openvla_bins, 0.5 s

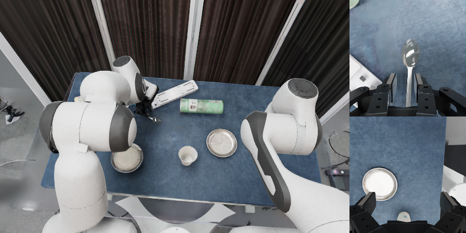R 291 87 939, -3 47 88, -8 88 -47, 85. L -122 -23 1276, 22 55 81, -40 80 -44, 24. Camera 1172, 2 -46 -89

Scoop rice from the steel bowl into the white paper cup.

128 128 128 128 128 128 255 126 128 128 128 128 128 74
